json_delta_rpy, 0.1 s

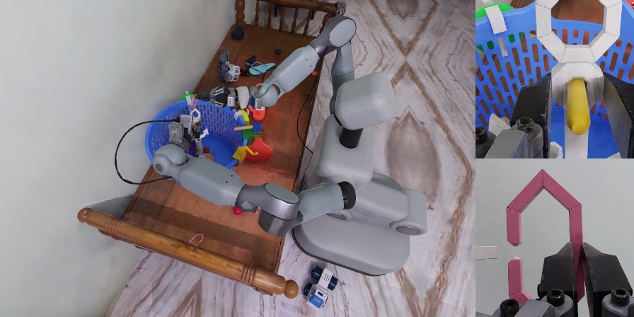R 605 35 495, 84 51 19, 7 -45 89, 6. L 603 92 406, 17 -87 -46, -98 -18 -2, 27. Camera 241 638 1180, 16 -49 -86, -95 -31 0

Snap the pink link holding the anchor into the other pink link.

{"right": {"position": {"x": -0.1, "y": 0.3, "z": -2.1}, "grip": 0.00}, "left": {"position": {"x": 0.4, "y": -0.1, "z": 1.4}, "grip": 0.00}}
